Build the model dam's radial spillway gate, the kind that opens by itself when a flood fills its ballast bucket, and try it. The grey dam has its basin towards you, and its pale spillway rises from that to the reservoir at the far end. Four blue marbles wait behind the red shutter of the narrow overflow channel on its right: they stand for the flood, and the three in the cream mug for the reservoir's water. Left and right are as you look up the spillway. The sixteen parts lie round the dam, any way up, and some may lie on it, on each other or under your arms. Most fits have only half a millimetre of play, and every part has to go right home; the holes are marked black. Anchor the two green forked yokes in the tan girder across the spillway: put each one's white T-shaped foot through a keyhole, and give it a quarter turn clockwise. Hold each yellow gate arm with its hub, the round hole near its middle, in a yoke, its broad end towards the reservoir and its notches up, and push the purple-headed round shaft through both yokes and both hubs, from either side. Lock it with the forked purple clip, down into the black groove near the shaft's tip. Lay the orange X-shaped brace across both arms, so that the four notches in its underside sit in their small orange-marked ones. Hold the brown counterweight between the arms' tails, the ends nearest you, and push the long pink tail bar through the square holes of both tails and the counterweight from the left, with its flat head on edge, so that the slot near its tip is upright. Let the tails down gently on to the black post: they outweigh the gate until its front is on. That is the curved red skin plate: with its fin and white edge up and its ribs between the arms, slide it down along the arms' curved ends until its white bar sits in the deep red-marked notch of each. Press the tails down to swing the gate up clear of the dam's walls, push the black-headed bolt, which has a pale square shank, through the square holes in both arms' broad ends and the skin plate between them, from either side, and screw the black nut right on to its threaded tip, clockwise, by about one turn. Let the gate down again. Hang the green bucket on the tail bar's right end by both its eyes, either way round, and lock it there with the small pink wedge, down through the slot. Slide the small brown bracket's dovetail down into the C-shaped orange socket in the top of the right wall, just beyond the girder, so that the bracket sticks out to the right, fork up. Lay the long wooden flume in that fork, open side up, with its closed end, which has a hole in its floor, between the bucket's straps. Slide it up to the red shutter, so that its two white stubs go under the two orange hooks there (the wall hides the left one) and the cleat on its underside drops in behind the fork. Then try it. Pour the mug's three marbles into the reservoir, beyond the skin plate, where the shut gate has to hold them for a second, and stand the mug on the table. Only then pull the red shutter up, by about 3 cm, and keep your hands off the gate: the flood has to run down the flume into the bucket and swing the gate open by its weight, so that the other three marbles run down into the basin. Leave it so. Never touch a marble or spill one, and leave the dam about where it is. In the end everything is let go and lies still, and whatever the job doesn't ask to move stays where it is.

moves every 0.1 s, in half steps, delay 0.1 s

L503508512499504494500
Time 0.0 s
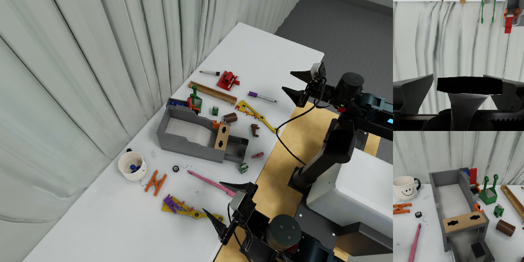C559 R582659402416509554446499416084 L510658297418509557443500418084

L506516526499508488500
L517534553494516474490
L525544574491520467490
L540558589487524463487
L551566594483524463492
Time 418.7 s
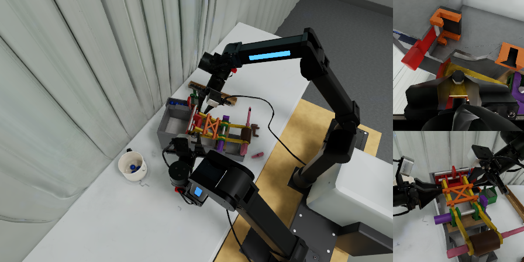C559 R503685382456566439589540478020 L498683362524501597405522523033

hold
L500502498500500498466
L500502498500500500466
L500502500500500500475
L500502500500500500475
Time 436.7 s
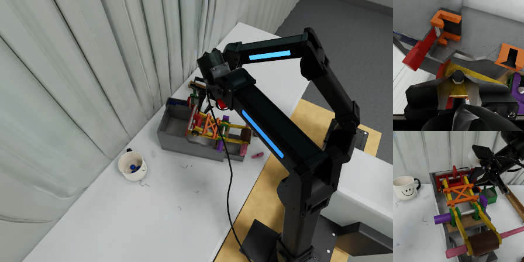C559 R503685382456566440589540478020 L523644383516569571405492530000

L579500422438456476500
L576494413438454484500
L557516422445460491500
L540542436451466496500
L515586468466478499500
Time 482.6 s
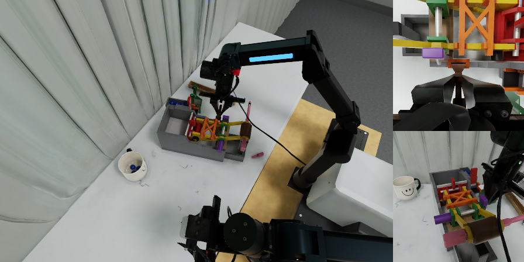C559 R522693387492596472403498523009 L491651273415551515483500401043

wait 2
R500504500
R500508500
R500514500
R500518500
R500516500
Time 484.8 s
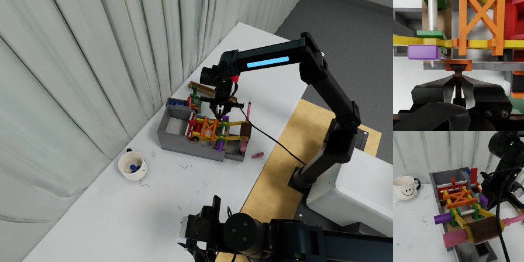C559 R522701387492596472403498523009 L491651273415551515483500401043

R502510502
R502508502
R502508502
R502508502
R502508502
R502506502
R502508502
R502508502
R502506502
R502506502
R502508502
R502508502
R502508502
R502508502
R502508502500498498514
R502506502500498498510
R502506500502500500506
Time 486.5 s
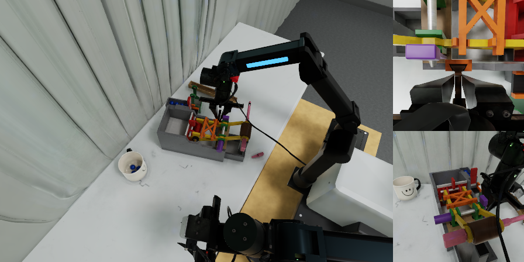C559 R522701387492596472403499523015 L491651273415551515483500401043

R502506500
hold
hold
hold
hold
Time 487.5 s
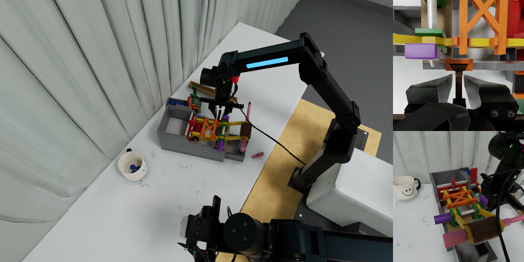C559 R522701387492596473403499523019 L491651273415551515483500401043

R498448520503492506506
R492452523505482516520
R484460524510474521517
R472466525515468529528
R464468527517464533521
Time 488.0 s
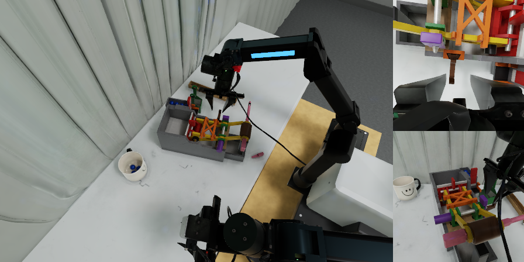C559 R520690391485596475401488512046 L491651273415551515483500401043

R461478532521460536520
R459488536526458538511
R455498540532454543507
R454504542538450547500
R454502544545448548500
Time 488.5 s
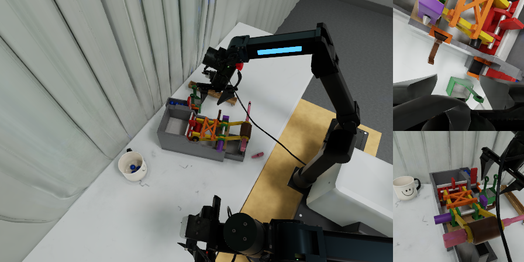C559 R512688398465592484410462477072 L491651273415551515483500401043

R454498544549448548500
R458490544554450545500
R464484543556452545500
R470480541560454543500
R474478541562456543500
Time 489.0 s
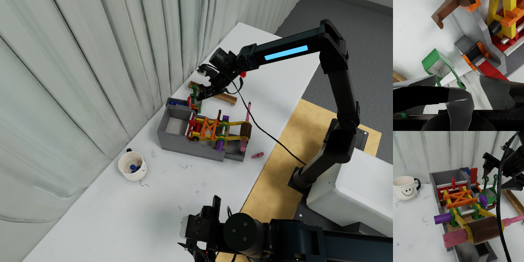C559 R506690406442582496439453436072 L491651273415551515483500401043

R477488538566460540500
R481498536568462538500
R489508531565468534500
R495514529563472532500
R496512520548480524500
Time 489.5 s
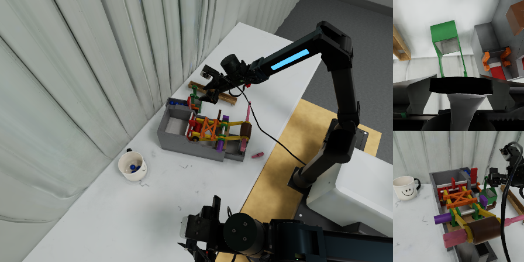C559 R505693414421560510475483405072 L491651273415551515483500401043

R497502512536486517500
R493490507519492512500
R494492505509494507500
R496494502505496506500
R496496500502496504500
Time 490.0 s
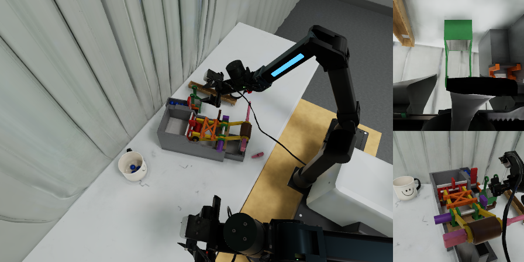C559 R505694416416551515482500402072 L491651273415551515483500401043

R496496498
R496496498
R496498498
R496498498
R496496496
R496496498
R496498498
R496498496
R496496498
R496496498
R496498498
R496498496
R496496498
R496496498
R496498496
R496498496
R496496498
R496496498
R496498496
R496498498
R496496498
R488502499
R478506500
R468512501
R466512501
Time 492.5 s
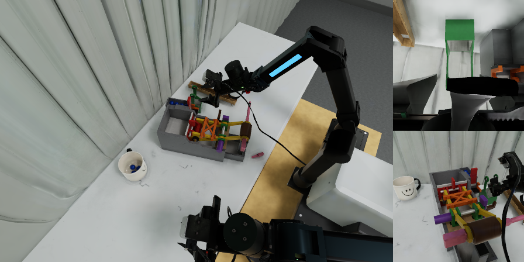C559 R503696417415551515483500402072 L491651273415551515483500401043

R470512503
R480508502
R484506499
R482506500
R480506500
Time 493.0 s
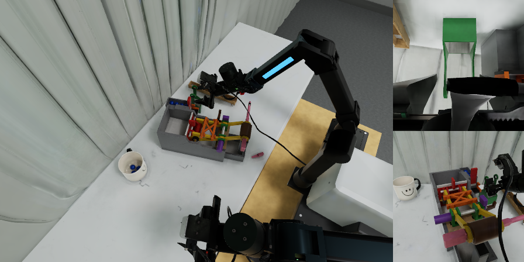C559 R498698418415551515483500401072 L491651273415551515483500401043

R482506500
R488504499
R488504499
R486504501
R488502499
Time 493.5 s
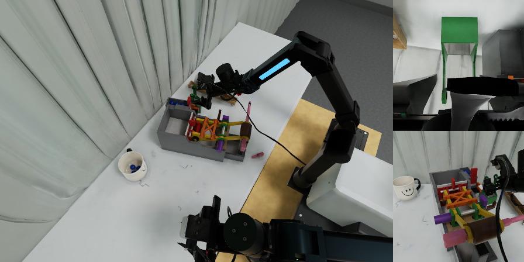C559 R495700418415551515483501401072 L491651273415551515483500401043

R492500499
R494498499500498504460
R496498498500500504460
R496498498500500504460
R496498498500498504460
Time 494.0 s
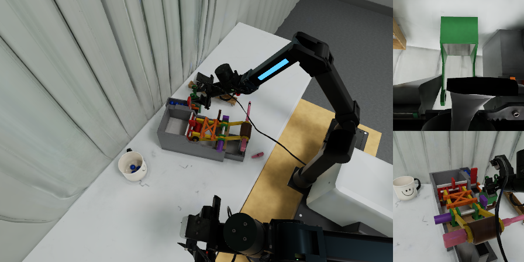C559 R495700418415551515483501401052 L491651273415551515483500401043

R496498496500498504460
R496498496500498504460
R496498498
R496498498
R494498497
R496498498
R496498498
R496498496
R496498498
R494498499
R496498498
R496498498
R494498497
R496498498
R496498498
R496498498
R496498498
R496498496
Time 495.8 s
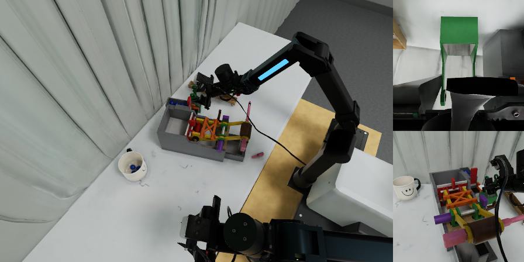C559 R495700418415551515483501402052 L491651273415551515483500401043

R496498496
R496498498
R496498498
R498498496
R498498496
R498500496
R498498498
R498498498
R498498496
R498498496
R498498496
R496492496 L495504516500508500500
R496484496 L491510533502516500500
R502462498 L487522574504536502500
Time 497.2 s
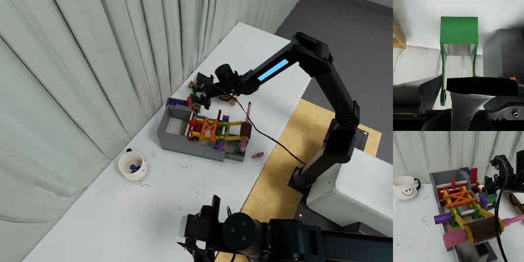C559 R495700418415550515483501401052 L490652274416552516481500402044

R508440499 L486528606504552502500
R530416503 L498532627506564503500
R553412505500500500490 L510534636509568507500
R583414502500502498490 L528536636511570509500
R604418497 L542534633511570509500
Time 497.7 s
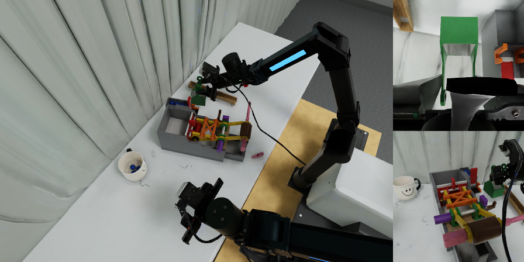C559 R502685418415550515482500402052 L490662299432550553441504419044

R614444490502502500490 L559530621511570511495
R617468485 L573530614513570511495
R616506477502502500490 L590530602515570511495
R614526475 L601528593515570511500
R608538470504502502490 L611526576517570510500
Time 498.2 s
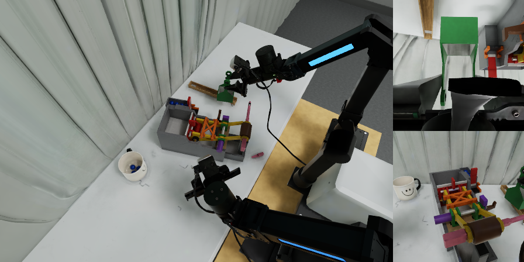C559 R529678415417552517479499402052 L504671324464542583409506458038

R601538467504502504490 L620524563517570509500
R571528465507500505490 L621520545517566509500
R549520467507498507490 L617516531519562508500
R520504478507498507490 L590510516514544505500
R501494488505498506490 L563504508510530503500
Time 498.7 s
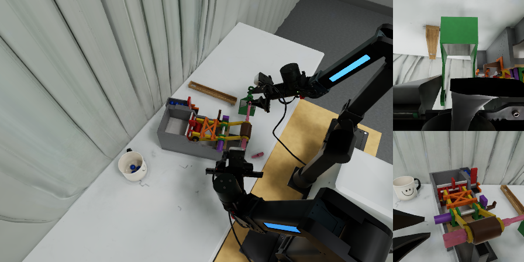C559 R552690406418554519477499403052 L530678338511530595401503510037

R494488497505500506490 L530502503506516501500
R496492502 L516502499502508500500
R498492502 L510502497
R498492502 L508502497
R498492502 L508502497
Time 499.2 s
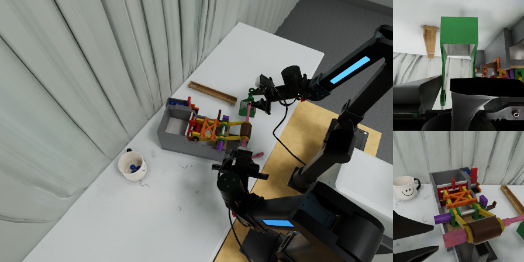C559 R553690404417552519478500402052 L537678339522526594403501522037

R496490502 L508504499
R496490502 L508504499
R498492502 L506504497
R498492502 L506504497
R496490502 L508502497
R498492502 L508502499
R498492502 L508504499
R496490502 L506504497
R496490502 L506504497
R498492502 L508504499
R498492504 L508504499
R496490504 L506504497
R496490502 L506502497
R498492502 L508502499
R498492502 L508504499
R496490504 L506504497
R496490502 L506502497
R498492502 L508502499
R498492502 L508504499
R496490504 L506502497
R496490502 L509504505
R498492502 L511508513
R498492502 L510510521
R498492502 L506510526
R498490504 L506508524
R496490502 L503504516500502500500
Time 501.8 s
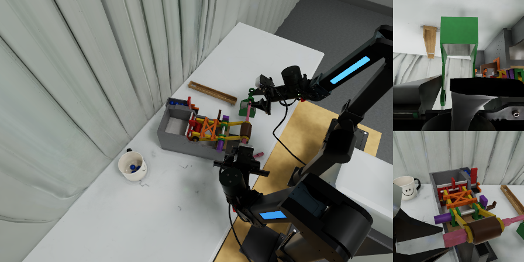C559 R553690404417552519478500403052 L539679343523526594403500524037

R498494502 L503504514
R498494502 L505506514
R498494502 L507506513
R498494502 L505504514
R498494502 L505506512
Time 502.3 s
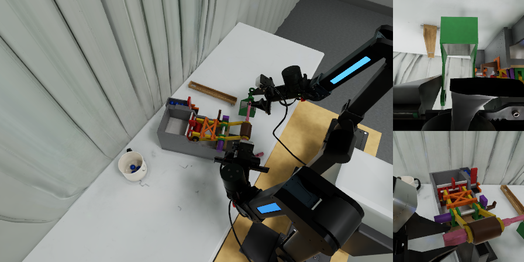C559 R553690404417552519478501403052 L540680347523526594403500524037

R498494502 L505506512
R498494502 L503504508
R498494502
R498496502 L502502500500500498463
L504504500500500498463
